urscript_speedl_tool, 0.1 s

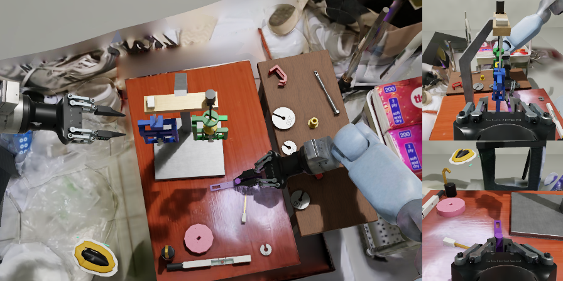R 64 1335 312, -85 50 -16, -19 -1 98, 12. L -176 1044 358, 87 50 6, 8 0 -100, 38. Camera 1352, 0 95 30, 100 0 0

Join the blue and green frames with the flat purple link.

speedl(in_tool([0.000, 0.000, 0.000, 0.00, 0.00, 0.00]), a=5) # right
rq_move(255) # right
speedl(in_tool([0.000, 0.000, 0.000, 0.00, 0.00, 0.00]), a=5) # left
rq_move(165) # left
